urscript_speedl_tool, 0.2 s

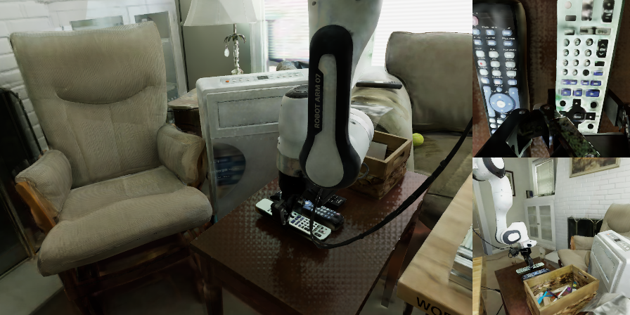R 108 511 628, -2 99 14, -70 9 -71, 49. Camera 541, -3 46 89, 100 6 0

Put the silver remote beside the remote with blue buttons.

speedl(in_tool([0.001, 0.002, 0.001, 0.00, 0.00, 0.00]), a=5)
rq_move(226)
